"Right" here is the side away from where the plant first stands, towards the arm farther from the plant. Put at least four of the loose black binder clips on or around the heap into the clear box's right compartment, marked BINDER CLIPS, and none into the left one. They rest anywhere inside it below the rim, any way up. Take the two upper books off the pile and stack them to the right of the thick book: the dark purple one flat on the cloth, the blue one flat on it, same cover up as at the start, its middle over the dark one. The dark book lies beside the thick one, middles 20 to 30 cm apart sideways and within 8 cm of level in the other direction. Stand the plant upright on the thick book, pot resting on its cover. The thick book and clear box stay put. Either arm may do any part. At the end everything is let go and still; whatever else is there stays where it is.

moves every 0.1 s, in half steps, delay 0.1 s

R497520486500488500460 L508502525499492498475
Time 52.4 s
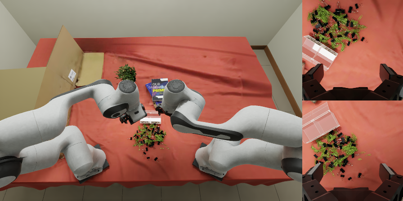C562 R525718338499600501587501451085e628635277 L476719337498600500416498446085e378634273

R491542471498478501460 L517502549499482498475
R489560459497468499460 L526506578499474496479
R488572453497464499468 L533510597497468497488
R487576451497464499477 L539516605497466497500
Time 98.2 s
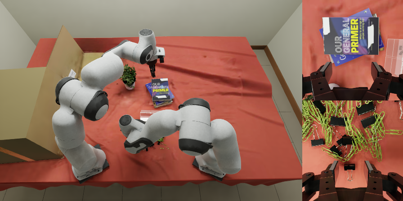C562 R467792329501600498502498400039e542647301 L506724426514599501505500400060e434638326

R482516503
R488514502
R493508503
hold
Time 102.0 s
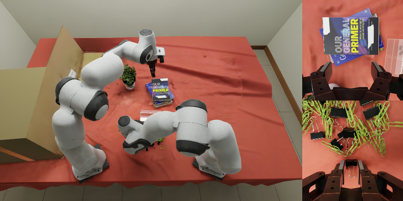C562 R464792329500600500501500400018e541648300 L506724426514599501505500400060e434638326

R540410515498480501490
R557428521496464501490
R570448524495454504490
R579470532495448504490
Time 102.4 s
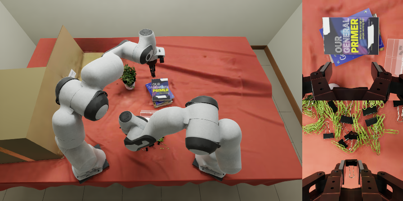C562 R468781331498600498511499401018e549641301 L506724426514599501505500400060e434638326

R583482532493446505490
R581488531494444507490
R575490529493444509490
R571488528494444511490
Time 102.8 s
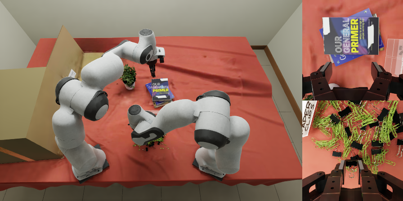C562 R480779336499600494537495407018e558636304 L506724426514599501505500400060e434638326

R568488527494444513490
R568486527494446513490
R567486530494446513490
R566486532494446513490
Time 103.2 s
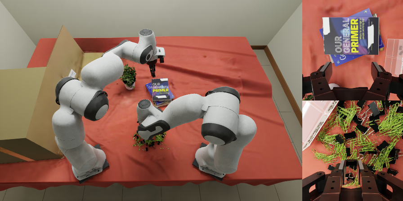C562 R491778340497599490561493421018e565633307 L506724426514599501505500400060e434638326

R562486534494446511490
R558484538494444511490
R552484540493444509490
R544484547493444509490
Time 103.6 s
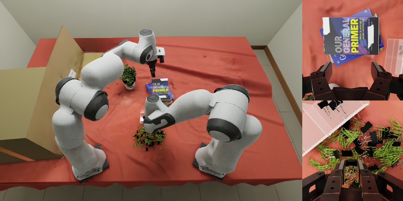C562 R502777346496599486580495440018e570631309 L506724426514599501505500400060e434638326

R539484556493446509490
R532486565491446510490
R525486574490446508490
R513488579490446508490
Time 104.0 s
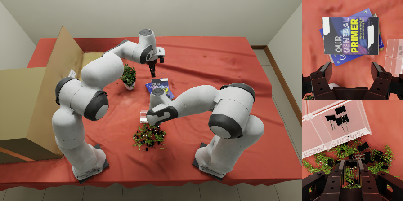C562 R509775353497598482593496464018e573631311 L506724426514599501505500400060e434638326

R508494581492446507490
R503514574493452505490
R499532565494462502490
R498538550496472500490
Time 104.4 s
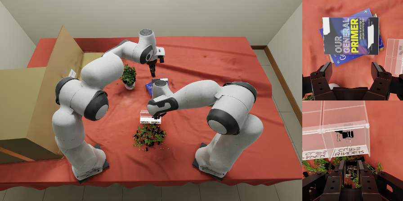C562 R512773362497597478599500487018e573631314 L506724426514599501505500400060e434638326

R493544537497482499490
R491542527497490499490
R487540522498494501490
R487536522
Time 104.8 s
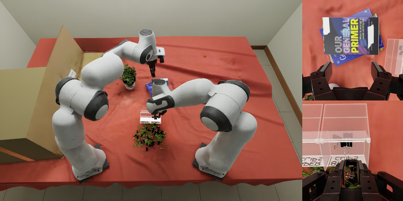C562 R513777365500597476600499495018e569634317 L506724426514599501505500400060e434638326

R485534523
R486530525
R483530524
R483530524
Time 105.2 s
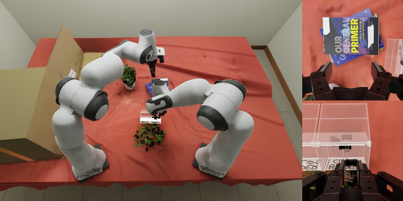C562 R514780365500597475600499496018e567635318 L506724426514599501505500400060e434638326

R483528522
R483524522
R483520522
R483516522
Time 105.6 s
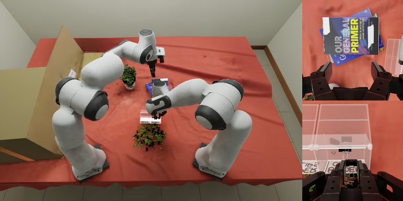C562 R514782365500597475600499496018e565636319 L506724426514599501505500400060e434638326

R485514521
R488512518
R492510512
R494506507
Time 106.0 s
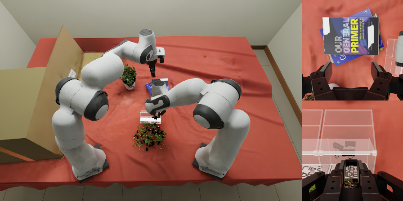C562 R512783367499597476600500497018e564637320 L506724426514599501505500400060e434638326

R496502501
hold
hold
R501496497
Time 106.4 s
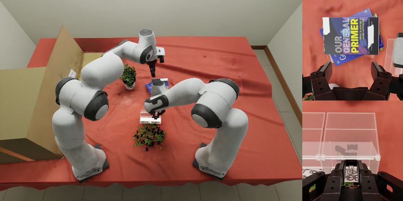C562 R511784368499597476600500497018e563638321 L506724426514599501505500400060e434638326

R504496499
R504496499
R504496499
R504496499
R504496499
R504496499
R504496499
R503496497
R503498497
R503498497
R503500497
R503500497
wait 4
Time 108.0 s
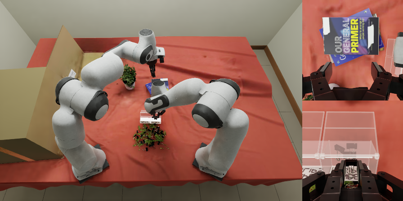C562 R512784368499597476600500497018e563637321 L506724426514599501505500400060e434638326

hold
R500500500500500500514
R500500500500500500507
R500500500500500500507
hold
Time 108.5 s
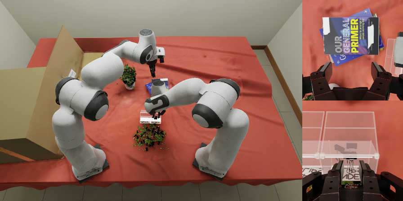C562 R512784368499597476600500497025e563637321 L506724426514599501505500400060e434638326

hold
hold
hold
hold
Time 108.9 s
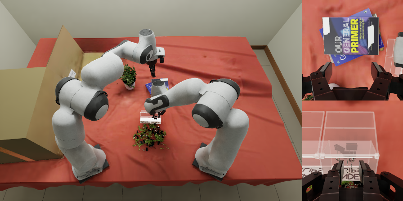C562 R512784368499597476600500497024e564637321 L506724426514599501505500400060e434638326

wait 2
R501470502 L498508501
R501440502 L496516501
R503440501 L496516501
R517434511499510496500 L492530501
R530434523498522494500 L489542500
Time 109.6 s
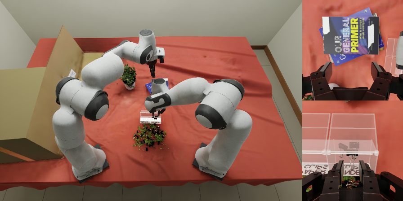C562 R511778369497597477600503496024e567635319 L506725426513599500505500400060e434639326

R545448538498536494500 L487556501
R554460550498544494500 L486568501
R561472558496550495500 L486574503
R562480560493552494500 L486574501505502496500
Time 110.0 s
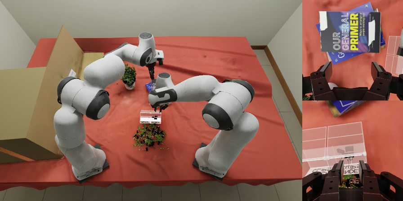C562 R515771376492597478598503479024e573633318 L504732426512599499507498400060e435640327

R559482559494552496500 L486574501504504494500
R553482559494554496500 L486572501504504494500
R547480559495554498500 L486572501504504494500
R544480562495554498500 L486572501505504496500
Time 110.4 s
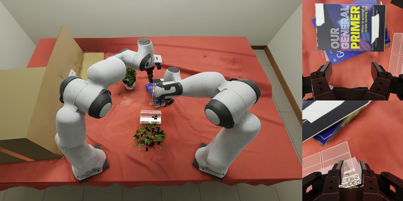C562 R525769386488597480589502454024e576632319 L501742426512599499507498400060e436641329

R539482568496554500500 L487572501505504496500
R537484574496554500500 L487570501504504494500
R535486579496554500476 L487570501504502494500
R534490581495554498476 L486570501504502494500
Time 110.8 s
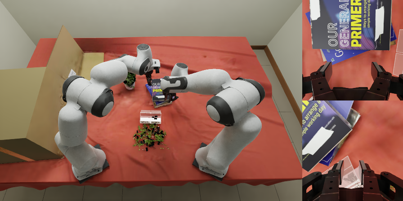C562 R533766395482597483573502432023e579632320 L499752426512599499507498400060e438643332

R531496585495554498479 L486572501505504496500
R530502587495554498488 L487572501505504496500
R529508592494554496500 L492572501507504495500
R528510594496554495500 L494572500507504495500
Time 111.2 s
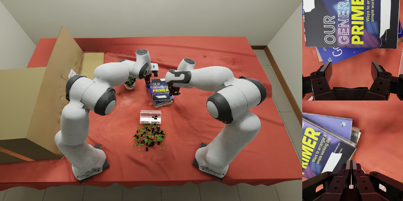C562 R539763406476596488552503414001e580632322 L497762426512599498507497400060e439646334

R528512599496554495500 L498570501507504495500
R526514599496554495500 L503568501505504496500
R525520598496554495499 L505560502505504496500
R524524594496554495499 L506552504505504496500
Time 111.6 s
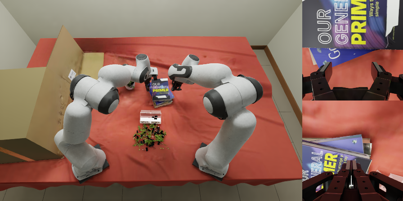C562 R544763418473596494527501404001e578634327 L497772426512599498507497400060e442649337

R512546575497538497499 L508540505507504495500
R502562555499524496499 L509528507507502495500
R496570538498512494499 L510518509507502495500
R490568530498506494499 L508514510507504495500
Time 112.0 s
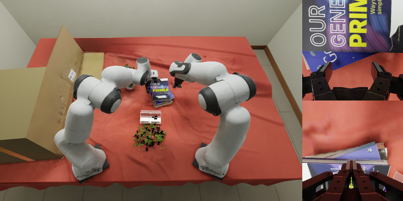C562 R547767426473596499508501400001e575638332 L497778425512599498507497400060e443651339

R487556527 L508510510507504495500
R486546525 L508510510507504495500
R486538525 L508512510505504496500
R487534522 L509512512505504496500
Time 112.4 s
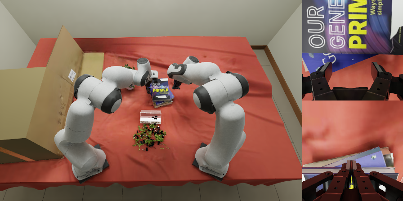C562 R546773427474597499505500400001e571641335 L498779425512599498507498400060e444652340

R486532520 L509514512505502496500
R486532518 L511514511507502495500
R486534518 L511514511507504495500
R486530518 L509512512507504495500
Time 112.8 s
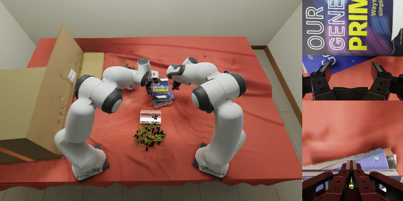C562 R546776427474597499505500400001e570642337 L499780425512599498507497400060e444653340

R488526520 L506508510505504496500
R490520519 L506506510505504496500
R490516519 L504506511505504496500
R492516518 L504506511505504496500
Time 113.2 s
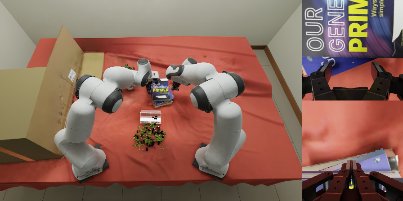C562 R545778427475597499505500400001e569643338 L499780425512599498507498400060e444653340

R492516518 L504506509506502498500
R493516516 L502504506
R495512510
R496506506
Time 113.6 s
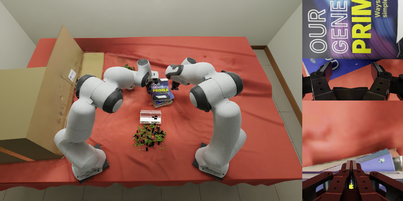C562 R544779429475597499506500400001e568644339 L499781427514599500506500400060e445654341

hold
hold
R500494496
R500496496
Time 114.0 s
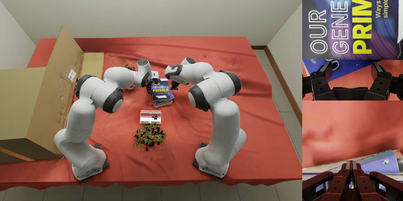C562 R544780430475597499506500400001e568645340 L500781427514599501505500400060e445654341

R502496495
R502496495
R500496496
R500496494
R500496494
R500496494
R500496494
R500496494
R500496494
R500498496
R502498495
R502500495
R503500497
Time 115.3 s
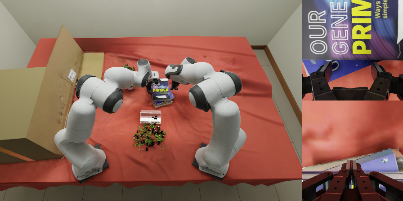C562 R544779430474597498506500400001e568645340 L500781427514599501505500400060e445654341

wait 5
R492500501
R483500500
R474500499 L510498498
R468502500 L519500499
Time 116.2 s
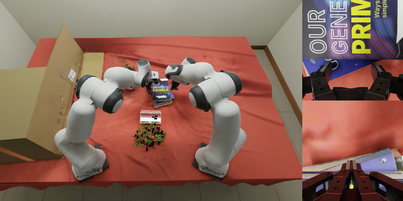C562 R544779429474597498506500400001e568645340 L500781426514599501505500400060e445654340

R462502502 L526500501
R460502503 L532502505
R459500505 L537500507
R450500504 L546500508
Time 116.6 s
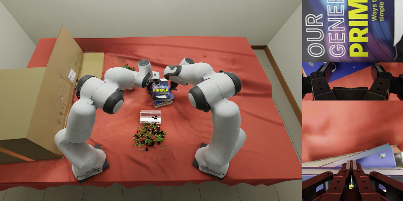C562 R541779428474597498507500400001e567645339 L501781426513599501505500400060e445654340

R442500505 L555500509
R433500505 L564502510
R433500505 L564502510
R433500505 L565502511
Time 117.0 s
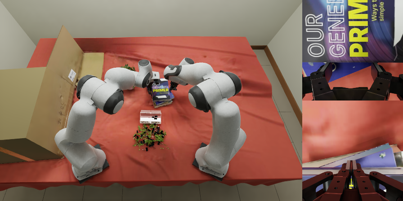C562 R541779428475597498506500400001e567645339 L501781426513599501506500400060e446654340

R435474504 L565472511
R435446504 L565444511
R461434504501500502499 L592432509500498496500
R486426503500496504499 L617424508502496493500
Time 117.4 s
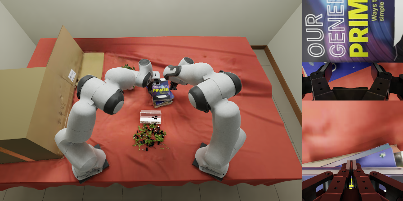C562 R542778429477597499507500400001e568644339 L501779426512599501507500400060e446653339

R484438498498498505499 L613436503502498493500
R499456492498496507499 L630454499501498491500
R510470487498492507499 L640472497501496491500
R495480487498492507499 L626482498501498491500
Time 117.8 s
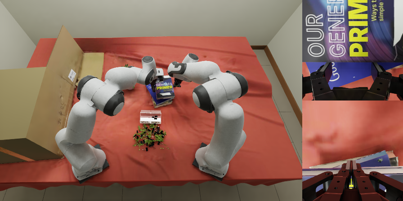C562 R550772431477597499507501400001e572641337 L509773426514599502510500401060e447653338

R506482489498490505499 L637490500501496491500
R516482492498488505499 L644496502500496489500
R501480491498490505499 L631498505500496489500
R510480492498490507499 L640498506500496489500
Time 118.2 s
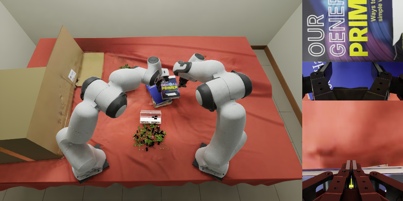C562 R560772430478597498510500401001e575640337 L520772425516599503513501401060e451655337

R517480493498488507499 L646500506499496487500
R501480491498490507499 L631498507499496487500
R510480492497490508499 L640498506499496487500
R516480492497488508499 L646498506499494487500
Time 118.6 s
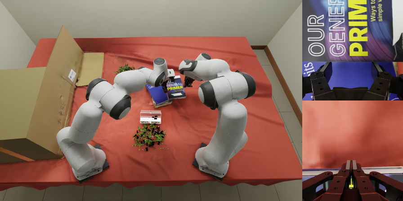C562 R570772431478597498513501401001e578640338 L530772424518598504516501401060e455659337

R501480491497490508499 L630498508499494487500
R510480492496488506499 L638498508501494485500
R516480492496488506499 L645498510501492485500
R499482492496488506499 L628496510499494486500
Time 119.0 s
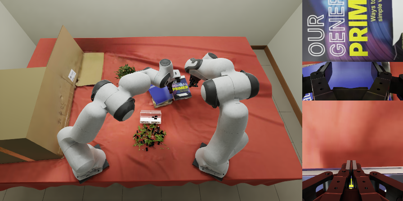C562 R581772431478597497517501401001e581640339 L541773423520598505519501402060e459663337

R508484493497488508499 L635498512501492485500
R513488495495488508499 L642500513502492484500
R498488494495488508499 L628500515501492485500
R496510495494490507499 L626520515502492484500
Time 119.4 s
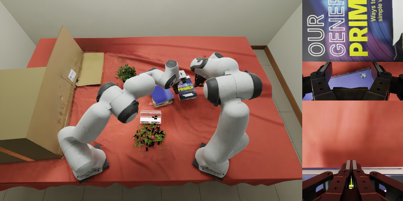C562 R591771431478598497520502402001e584640339 L552774422521598505521501402060e463669338

R492534495494490507499 L621540518502492484500
R477536496492490507499 L604536520502494484500
R463558497492492507499 L590546521502494484500
R449570501492494507499 L575546527503494486500
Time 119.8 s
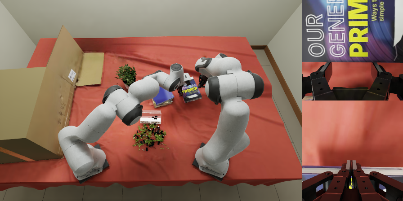C562 R599774430478598497523502403001e586641341 L560780420522597506523500403060e467678339

R443576503494496507499 L567542530503494486500
R442562505496498506499 L565522530504496483500
R442558505496498506499 L565512530504496483500
R443550507496498506499 L564504533505496481500
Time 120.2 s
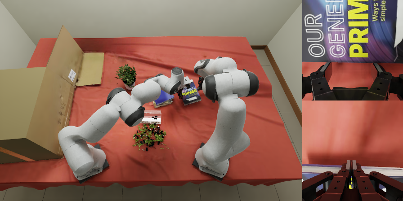C562 R599781429478597495524501403001e585644346 L561790419520598504523500403060e469685340

R443546507497498508499 L566500532505496481500
R444544505497498508499 L565496530505496481500
R444540505497498508499 L565492530505496481500
R441538503496498506499 L563492529505496481500
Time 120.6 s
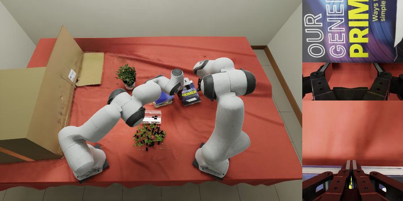C562 R600786430478597495524501403001e584647349 L561793420520598504523500403060e470687340

R439538502496498506499 L563492529505496481500
R437538503496498506499 L562496527505496481500
R436540501497498508499 L562500527505496481500
R434534502497498508499 L560500528505496481500
